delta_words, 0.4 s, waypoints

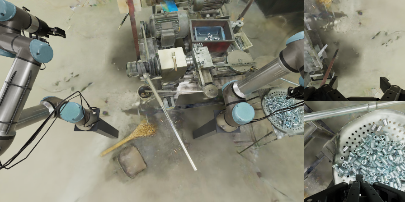R 956 1015 393, -5 100 -3, 79 2 -61, 1. L -532 642 619, 0 89 46, -100 -1 3, 88. Camera 1846, -2 94 34, 100 2 0

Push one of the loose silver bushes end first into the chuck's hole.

R right 6 near 97 tipaway 1 ccw 33 tipright 1 close 1
